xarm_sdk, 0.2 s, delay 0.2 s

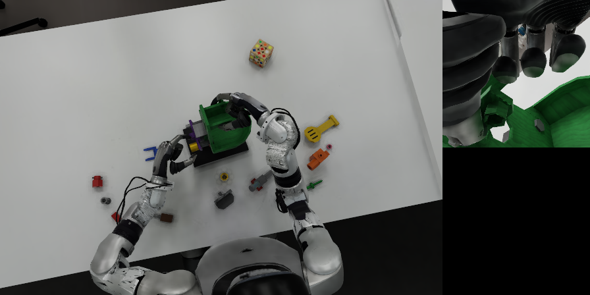R 368 3 217, -9 84 -54, -99 -12 -2, 49, tips -11 -70 135, -12 -133 134, 2 -77 89, 16 -82 84, 33 -86 75. L 328 87 125, 22 -95 -22, 93 14 34, 41, tips -7 70 135, -9 124 134, 3 80 84, 18 83 80, 32 84 73. Camera 136 38 864, 24 -4 -97, -17 -99 0
right.set_servo_cartesian([368.5, 2.8, 216.7, -178.3, 57.3, -81.8])
right.set_gripper_position(476)
right.move_thumb(-10.9, -70.4, 135.1)
right.move_index(-12.3, -132.7, 133.6)
right.move_middle(2.3, -77.4, 89.0)
right.move_ring(16.2, -81.6, 83.8)
right.move_little(32.9, -86.5, 74.9)
left.set_servo_cartesian([328.0, 86.8, 125.4, 123.4, 66.2, 44.4])
left.set_gripper_position(398)
left.move_thumb(-6.8, 70.4, 135.4)
left.move_index(-8.5, 124.5, 133.5)
left.move_middle(3.4, 79.6, 83.9)
left.move_ring(17.8, 83.0, 80.2)
left.move_little(32.0, 83.8, 73.4)

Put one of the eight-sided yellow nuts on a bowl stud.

right.set_gripper_position(337)
right.move_thumb(-11.1, -69.6, 135.3)
right.move_index(-12.3, -132.5, 133.6)
right.move_ring(16.1, -81.6, 83.7)
left.set_servo_cartesian([327.2, 86.7, 121.8, 179.9, 75.6, 98.3])
left.set_gripper_position(448)
left.move_thumb(-6.7, 70.5, 135.4)
left.move_index(-8.3, 123.6, 133.5)
